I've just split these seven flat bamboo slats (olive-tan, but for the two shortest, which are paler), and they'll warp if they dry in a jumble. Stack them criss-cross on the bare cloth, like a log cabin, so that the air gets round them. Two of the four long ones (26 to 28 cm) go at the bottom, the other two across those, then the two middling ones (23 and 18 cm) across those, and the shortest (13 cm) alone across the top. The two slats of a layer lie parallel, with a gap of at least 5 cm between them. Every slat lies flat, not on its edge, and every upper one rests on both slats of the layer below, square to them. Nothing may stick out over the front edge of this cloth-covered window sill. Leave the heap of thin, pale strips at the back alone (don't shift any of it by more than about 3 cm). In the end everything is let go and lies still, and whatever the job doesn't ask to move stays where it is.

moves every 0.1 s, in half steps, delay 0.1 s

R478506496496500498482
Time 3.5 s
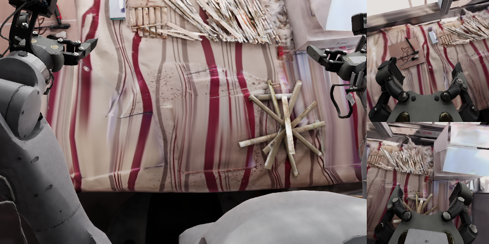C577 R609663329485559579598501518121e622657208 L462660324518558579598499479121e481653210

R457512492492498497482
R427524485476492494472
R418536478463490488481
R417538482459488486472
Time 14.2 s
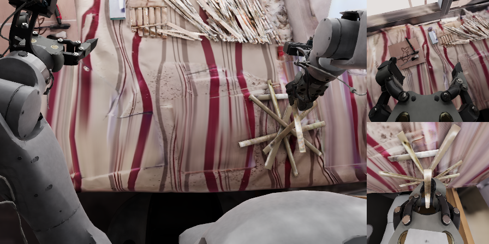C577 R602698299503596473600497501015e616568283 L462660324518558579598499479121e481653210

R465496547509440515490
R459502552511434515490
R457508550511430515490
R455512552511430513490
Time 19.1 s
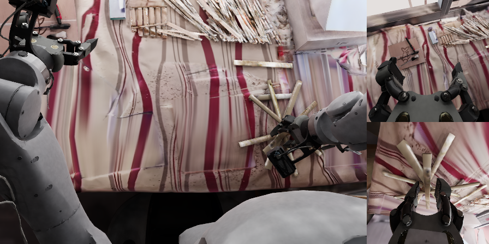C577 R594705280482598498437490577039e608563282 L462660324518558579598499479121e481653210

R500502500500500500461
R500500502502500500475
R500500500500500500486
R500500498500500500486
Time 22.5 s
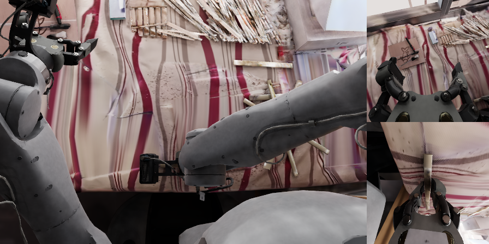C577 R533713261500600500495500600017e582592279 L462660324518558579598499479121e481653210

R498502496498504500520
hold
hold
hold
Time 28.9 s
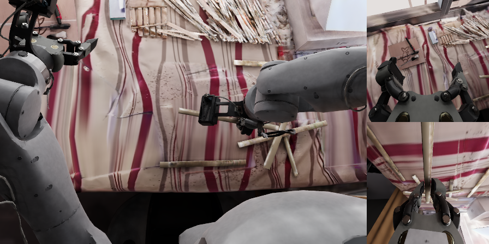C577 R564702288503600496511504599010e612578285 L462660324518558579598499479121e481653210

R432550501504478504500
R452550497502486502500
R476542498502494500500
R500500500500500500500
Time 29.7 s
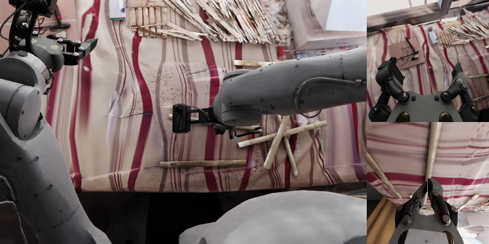C577 R551711289501600499498501600000e599587285 L462660324518558579598499479121e481653210

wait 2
R500502500502504500526
R502500500502510502526
R504498496500514502533
R506496501500516502518
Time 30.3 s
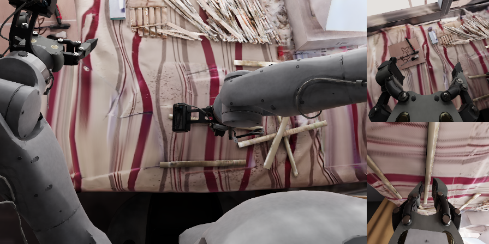C577 R551711289500600500502500600027e600587285 L462660324518558579598499479121e481653210

R504498500500508500509
hold
hold
hold
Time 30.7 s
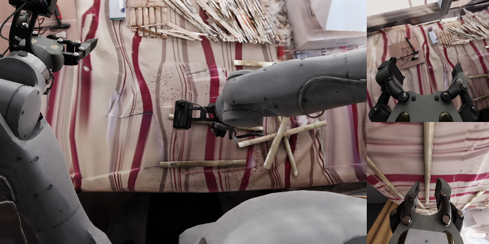C577 R552711289500600500507500600040e601587285 L462660324518558579598499479121e481653210

R498508500500504500500
R496516500
R496518500
R498518500
R498512502
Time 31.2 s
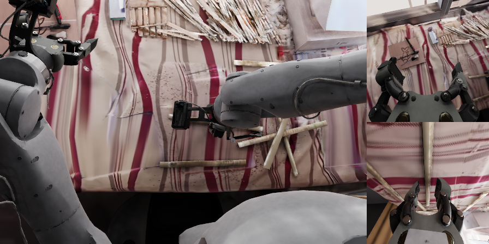C577 R552714289500600500509500600040e601589285 L462660324518558579598499479121e481653210

R500508502
R500508500500500500460
R500508500500500500460
R502502502502502500473
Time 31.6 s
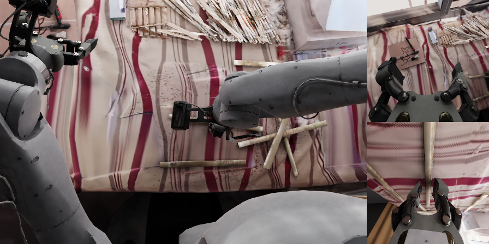C577 R551714289500600499508501600021e600590285 L462660324518558579598499479121e481653210

R502502502502502500486
R502502500500500500486
R502502500500500500486
R502494500
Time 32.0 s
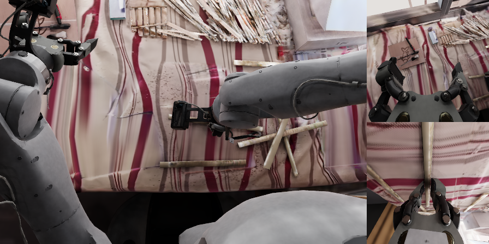C577 R551714289500600500509500600015e600589285 L462660324518558579598499479121e481653210

R502486500
R502476504
R501468506
R502474504
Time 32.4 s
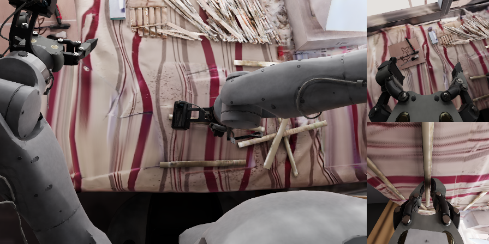C577 R552711289500600500509500600015e601588285 L462660324518558579598499479121e481653210

R500480504
R502490504
R502494504
R502498504
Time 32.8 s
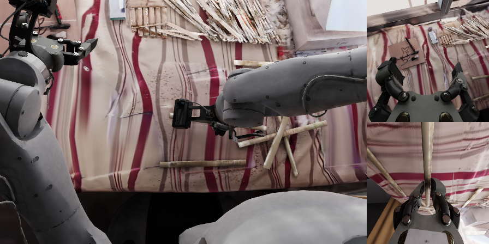C577 R551708289500600500509500600015e602585285 L462660324518558579598499479121e481653210

R500498504
R500498504
R500498504
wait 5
R488494499500496500490
R476490500500492502490
R456500498500486502490
R444514497500482500490
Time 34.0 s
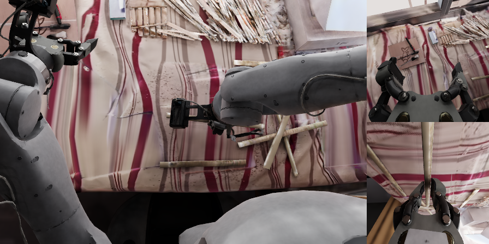C577 R548707290500600500506500600015e600585285 L462660324518558579598499479121e481653210

R453528491500484500490
R469536489500490500490
R487532491
R493524491e504532498
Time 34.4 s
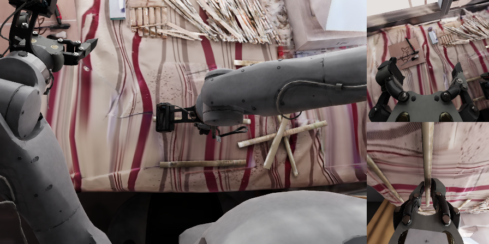C577 R541711290500600501498499600015e593590283 L462660324518558579598499479121e481653210

R498514496498498500526e512526501
R499508494496500502526
R500504496498500500521
R500502496500500500505
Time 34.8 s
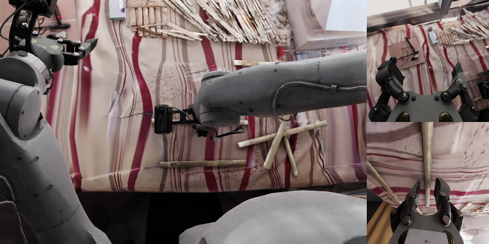C577 R540714290500600500497500600038e594593283 L462660324518558579598499479121e481653210

R498502496
R499502494
R499502494
R498502496
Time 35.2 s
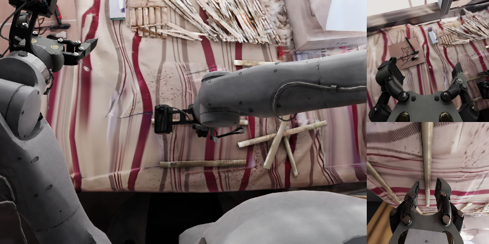C577 R540714289500600500497500600040e594593283 L462660324518558579598499479121e481653210

hold
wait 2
R508480501500496500500
R518462504500492500500
R556446519500474502500
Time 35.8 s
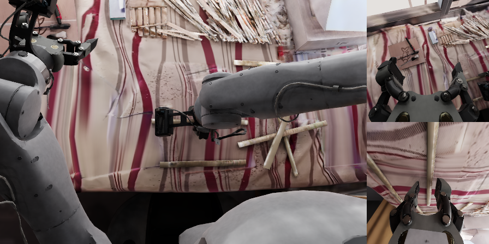C577 R541712288500600499494501600040e596591283 L462660324518558579598499479121e481653210

R592442529500460502500
R619452537500456502500
R625464536500452502500
R629476534502452502500
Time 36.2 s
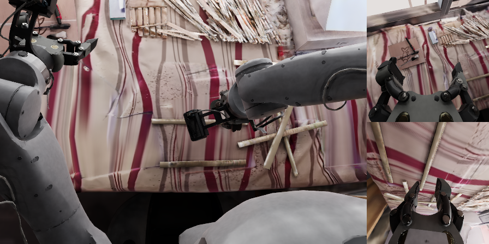C577 R558703292497600498463501593040e608578285 L462660324518558579598499479121e481653210

R628482532502452502500
R630490532500452502500
R628494532500452502500
R624504530502456502500e550476485
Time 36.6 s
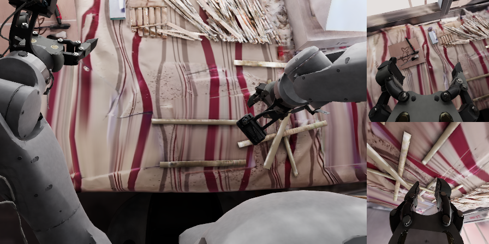C577 R582700299495600497430499571040e623570283 L462660324518558579598499479121e481653210

R618512527502458504500e535484487
R598522525502466502500
R578530524502476500500
R545532510500486500500
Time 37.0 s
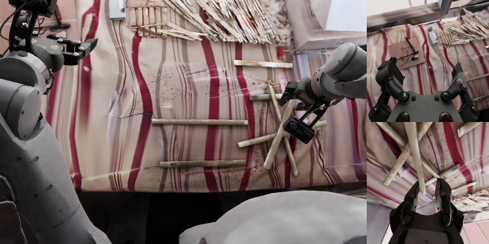C577 R602704303493600496412496547040e630568281 L462660324518558579598499479121e481653210

R526528504
R508516503
R504506502
hold
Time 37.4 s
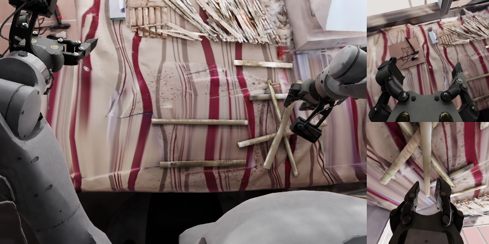C577 R606708304493600495410496543040e631572282 L462660324518558579598499479121e481653210

hold
R502498504
R502498502
hold
R502510502
R502520502498498500500
R500522498
R498518498
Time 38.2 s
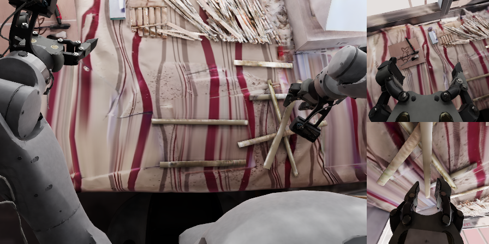C577 R606710305493600495410496543040e630574282 L462660324518558579598499479121e481653210

R498512498
R496508498
R496504498500500500460
R498502500500500500460
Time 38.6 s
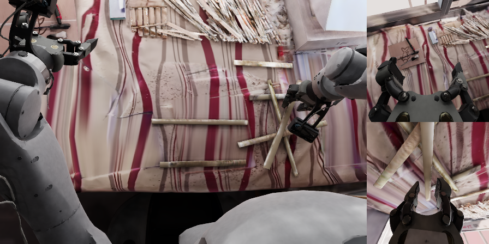C577 R606713304494600494410497543033e630576283 L462660324518558579598499479121e481653210

R498500498500500502475
R498500498500500502485
R500500498500500500485
R498500498500500500485
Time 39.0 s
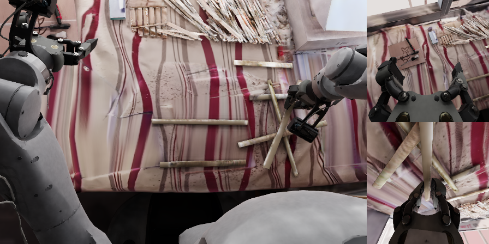C577 R606713305493600495410496543016e630575282 L462660324518558579598499479121e481653210

R500486498
R500472498
R502456504
R500448504
R500456504
